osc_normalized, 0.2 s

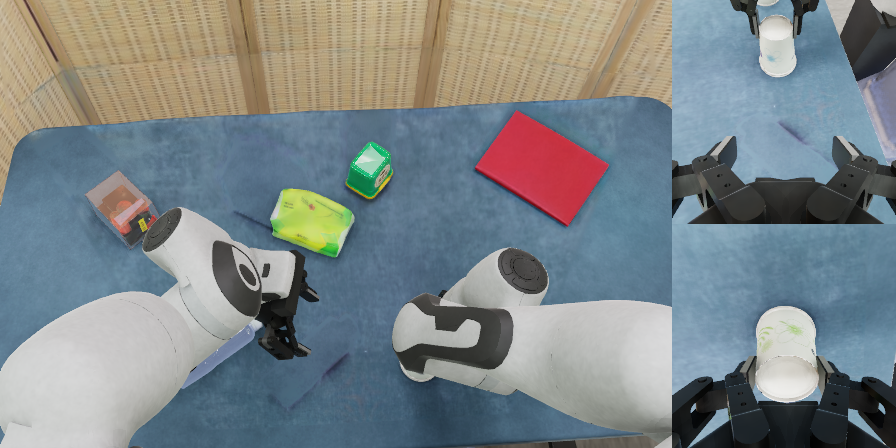R 323 -120 87, 4 24 -97, -98 17 0, 52. L 344 80 152, -10 -53 -84, -99 17 0, 85. Camera -21 49 1121, 49 -2 -87, -4 -100 0

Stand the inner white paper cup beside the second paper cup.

[0.001, -0.002, -0.037, -0.010, -0.001, 0.000, -0.21, 0.000, 0.000, 0.000, 0.000, 0.000, 0.000, -1.00]
